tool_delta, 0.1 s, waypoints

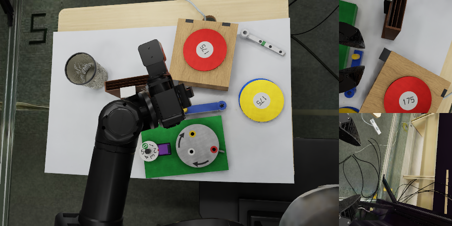R 560 670 323, -20 57 80, 97 0 24, 92. L -105 751 129, -3 97 23, 95 -4 29, 34. Camera 865, -17 98 10, 99 17 0

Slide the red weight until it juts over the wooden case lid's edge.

L537532507499498512499
